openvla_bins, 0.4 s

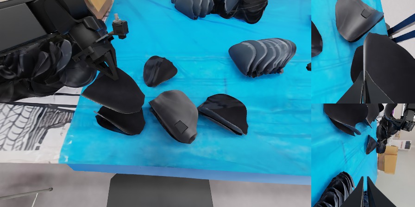R 423 -99 370, -88 8 47, -43 -56 -71, 6. L -113 -77 382, 45 74 50, -24 64 -73, 2. Base. Camera 451, 0 -50 -86

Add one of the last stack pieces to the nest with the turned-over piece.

128 128 128 127 128 128 16 127 147 153 123 128 133 0 128 128 128
